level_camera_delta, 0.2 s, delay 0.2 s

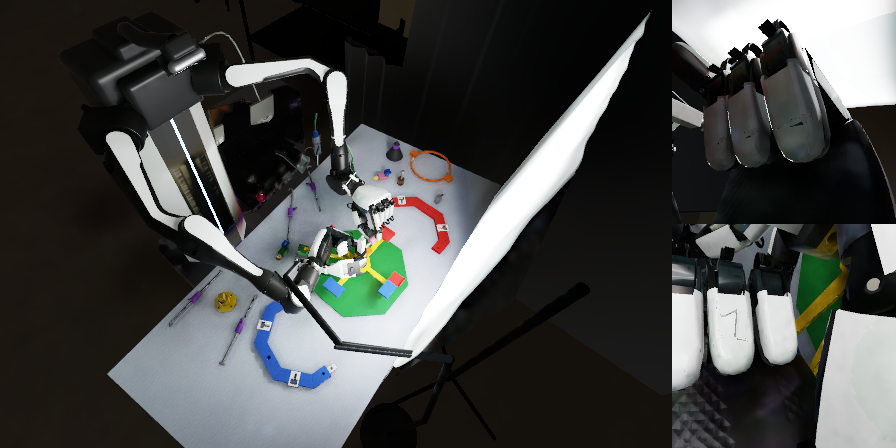R 69 901 481, 79 61 10, 11 2 -99, 31, tips 39 95 68, 40 40 73, 23 74 8, 39 72 -5, 53 72 -17. L 110 903 532, -17 38 -91, 58 -71 -41, 15, tips 31 -92 69, 31 -50 72, 20 -74 9, 32 -73 -5, 47 -73 -20. Camera 1024, 0 84 54, 100 0 0

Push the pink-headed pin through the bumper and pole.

R500500500500500500469t500500500i500500500 L498499501499500500485t500500500i500500500r500500500
